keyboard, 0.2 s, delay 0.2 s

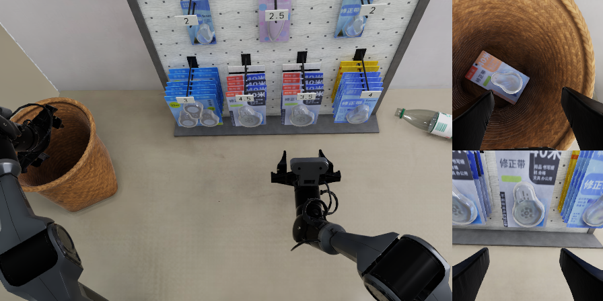R 112 786 410, 4 28 96, 100 -1 -4, 82. L -510 672 430, -13 87 48, 48 -37 80, 77. Camera 927, -9 87 48, 99 11 0

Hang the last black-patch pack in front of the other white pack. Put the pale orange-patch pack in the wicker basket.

R> s1 L> a6 r18 s4 k1 e5 j5
